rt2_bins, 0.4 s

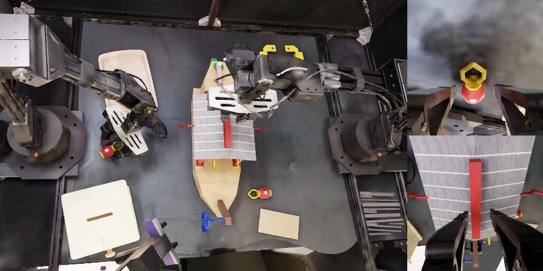R 6 1 207, 0 0 -100, 0 -100 0, 28. L -24 303 19, -30 43 -85, -83 -56 1, 44. Camera -255 197 861, 31 -18 -93, -4 -98 18

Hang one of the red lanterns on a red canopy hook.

0 100 101 126 124 128 189 70 129 128 129 128 128 128 39
